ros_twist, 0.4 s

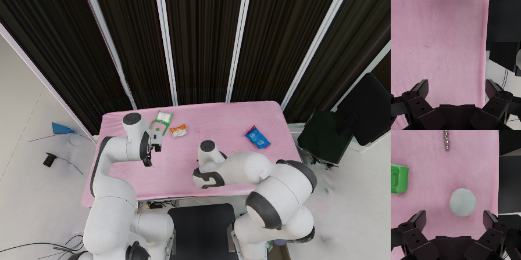R 316 -42 102, 1 -1 -100, -100 5 -1, 85. L 334 247 309, 1 -1 -100, -100 -2 -1, 85. Camera -132 21 1235, 55 -1 -83, -4 -100 -2

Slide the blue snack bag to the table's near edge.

right_twist: {linear: {x: -0.002, y: -0.001, z: -0.001}, angular: {x: 0.00, y: 0.00, z: 0.00}}
right_gripper: {position: 0.085}
left_twist: {linear: {x: 0.000, y: 0.000, z: 0.000}, angular: {x: 0.00, y: 0.00, z: 0.00}}
left_gripper: {position: 0.085}
